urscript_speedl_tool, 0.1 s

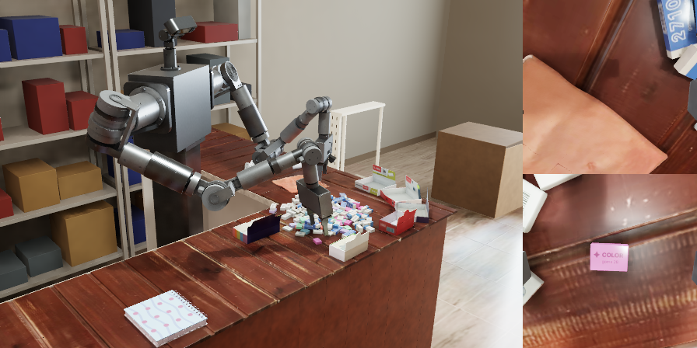R 195 801 1675, 18 98 9, 42 1 -91, 80. L 253 779 2132, 0 100 -1, -35 -2 -94, 80. Camera 858, 0 34 94, 100 0 0

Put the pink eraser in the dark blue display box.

speedl(in_tool([-0.031, 0.006, 0.040, -0.01, -0.01, 0.09]), a=5) # right
rq_move(106) # right
speedl(in_tool([0.000, 0.000, 0.000, 0.00, 0.00, 0.00]), a=5) # left
rq_move(0) # left
